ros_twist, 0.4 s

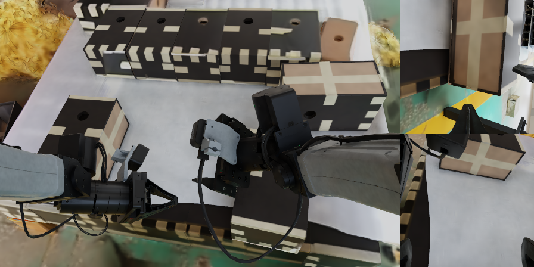R 340 119 166, 11 86 -50, 96 3 27, 89. L 262 170 123, 33 -77 -54, 8 -55 83, 0. Camera 59 3 659, 55 22 -81, 22 -97 -11

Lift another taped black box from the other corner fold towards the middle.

right_twist: {linear: {x: -0.021, y: -0.257, z: 0.038}, angular: {x: -0.11, y: -0.19, z: -0.04}}
right_gripper: {position: 0.090}
left_twist: {linear: {x: 0.061, y: -0.068, z: -0.030}, angular: {x: 0.11, y: 0.03, z: -0.23}}
left_gripper: {position: 0.000}
